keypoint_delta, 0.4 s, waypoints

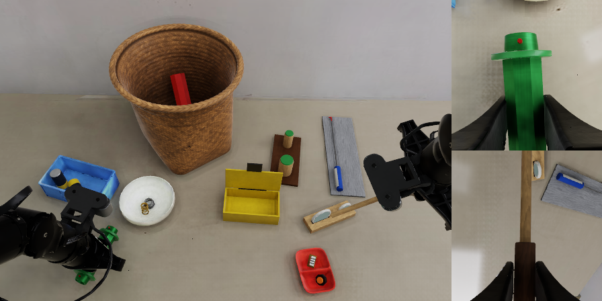R 303 515 342, 15 93 33, -26 -29 92, 15. L -236 661 289, 12 95 29, 94 -1 -35, 26. Camera 723, 0 78 63, 100 0 0

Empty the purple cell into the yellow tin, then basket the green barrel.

R507508527471499513488506486 L578480537520466557575461550
